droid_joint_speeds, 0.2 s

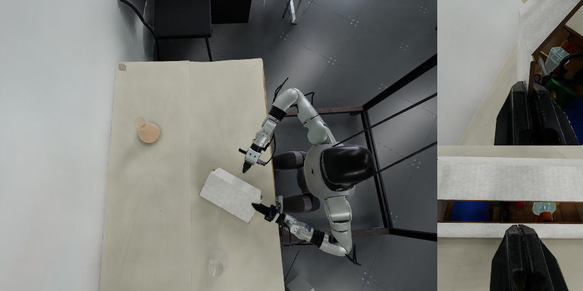R joints -65 -81 72 -26 78 13 6, 292 -52 124, 49 72 -49, 83 -56 0, 0. L joints 10 49 -20 -26 21 -10 16, 266 93 104, 83 -56 -1, -32 -44 -84, 2. Camera 417 89 1143, -2 -25 -97, -100 10 0

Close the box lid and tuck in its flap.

[-0.15, 0.61, 0.04, 0.37, -0.05, 0.16, -0.16, 1.00, -0.02, -0.07, -0.13, 0.09, 0.48, 0.07, 0.17, 1.00]
